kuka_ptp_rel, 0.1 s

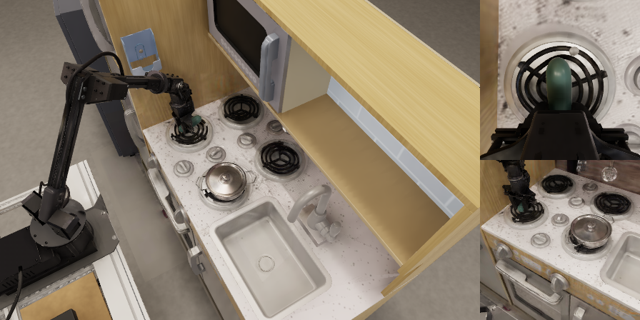R joints 30 40 -2 -1 48 25, 342 195 42, 5 1 -100, 11 -99 0, 22. Camera 135 -446 819, 30 49 -82, 86 -52 0

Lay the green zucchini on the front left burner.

PTP_REL {A1 -0.05, A2 0.02, A3 -0.15, A4 0.00, A5 0.12, A6 -0.06}
GRIP(0.6)
